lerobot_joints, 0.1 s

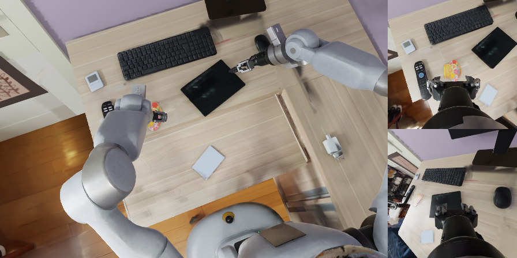R joints 22 47 -83 71 118 -39 -5, 642 -173 169, 32 49 -81, 30 -86 -41, 59. L joints 130 71 -46 -82 -143 29 1, 580 195 146, 22 -10 -97, -40 -92 0, 101. Camera 196 171 1302, 24 -10 -97, -36 -93 1
{"right_j1.pos": 22.3, "right_j2.pos": 47.3, "right_j3.pos": -83.4, "right_j4.pos": 71.1, "right_j5.pos": 118.1, "right_j6.pos": -38.7, "right_j7.pos": -5.0, "right_grip.pos": 57, "left_j1.pos": 130.4, "left_j2.pos": 71.3, "left_j3.pos": -45.8, "left_j4.pos": -82.5, "left_j5.pos": -142.9, "left_j6.pos": 28.7, "left_j7.pos": 1.1, "left_grip.pos": 99}

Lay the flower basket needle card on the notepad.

{"right_j1.pos": 22.3, "right_j2.pos": 47.3, "right_j3.pos": -83.4, "right_j4.pos": 71.1, "right_j5.pos": 118.1, "right_j6.pos": -38.7, "right_j7.pos": -5.0, "right_grip.pos": 57, "left_j1.pos": 135.1, "left_j2.pos": 73.6, "left_j3.pos": -47.0, "left_j4.pos": -76.3, "left_j5.pos": -144.2, "left_j6.pos": 29.5, "left_j7.pos": 1.4, "left_grip.pos": 100}
